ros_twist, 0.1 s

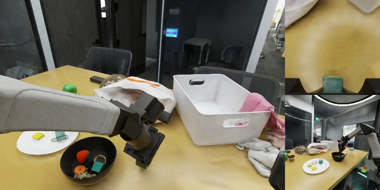R 440 -164 53, 57 -5 -82, -21 -97 -9, 35. Camera 90 -300 483, 83 32 -46, 37 -93 1

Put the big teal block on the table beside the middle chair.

twist: {linear: {x: -0.001, y: 0.014, z: -0.044}, angular: {x: 0.02, y: 0.02, z: 0.02}}
gripper: {position: 0.000}
